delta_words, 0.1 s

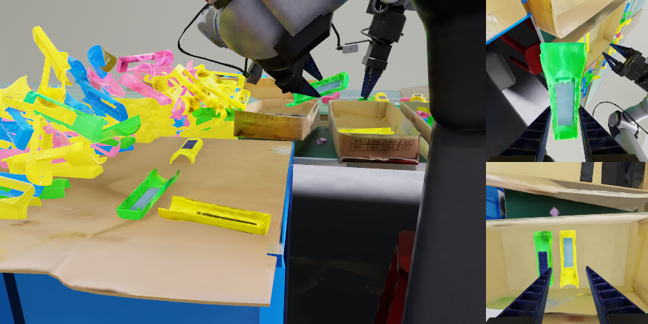R 363 167 1137, -28 96 5, 15 0 99, 55. L 171 110 868, 69 59 43, 22 -73 64, 42. Camera 261, 0 32 95, 100 0 0

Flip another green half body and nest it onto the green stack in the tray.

R right 0 tipaway 0 open 1 L left 15 up 39 near 1 tipaway 15 ccw 3 tipright 8 close 17
